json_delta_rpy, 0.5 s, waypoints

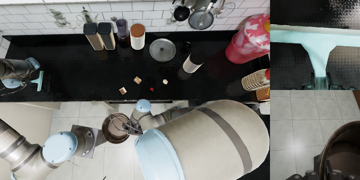R 90 54 132, -50 22 -84, -2 97 26, 12. L 333 939 64, -5 13 -99, -95 -32 1, 20. Camera 137 -3 1021, 27 8 -96, 17 -98 -3

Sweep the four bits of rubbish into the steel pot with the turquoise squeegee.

{"right": {"position": {"x": 27.2, "y": 11.3, "z": -40.0}, "rotation": {"roll": -0.2, "pitch": -0.1, "yaw": -3.8}, "grip": 0.00}, "left": {"position": {"x": -0.1, "y": -0.1, "z": -0.2}, "rotation": {"roll": 0.0, "pitch": 0.0, "yaw": -0.1}, "grip": 0.00}}
